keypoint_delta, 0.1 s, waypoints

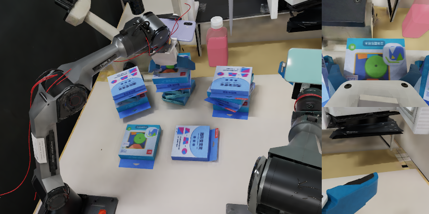R 288 595 588, 39 29 87, 92 -1 -40, 128. L -98 640 737, 8 85 53, 99 0 -14, 128. Camera 761, -16 74 66, 98 21 0

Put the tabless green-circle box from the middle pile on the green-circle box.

R501501499494498503503498501 L499501502492501502504498502
